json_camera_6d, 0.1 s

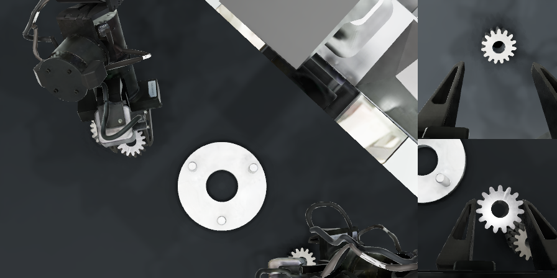R -109 4 777, 14 77 62, -98 19 -1, 42. L 150 179 766, -26 15 95, -3 -99 15, 62. Camera 855, 0 -15 -99
{"right": {"position": [-0.109, 0.004, 0.777], "rotation": [0.126, 0.606, -0.785, -0.982, 0.186, -0.015], "gripper": 0.042}, "left": {"position": [0.150, 0.179, 0.766], "rotation": [-0.965, -0.015, -0.261, -0.026, -0.988, 0.152], "gripper": 0.062}}

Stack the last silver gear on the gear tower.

{"right": {"position": [-0.126, 0.003, 0.767], "rotation": [0.123, 0.586, -0.801, -0.984, 0.179, -0.021], "gripper": 0.000}, "left": {"position": [0.150, 0.179, 0.766], "rotation": [-0.965, -0.015, -0.260, -0.025, -0.988, 0.152], "gripper": 0.063}}
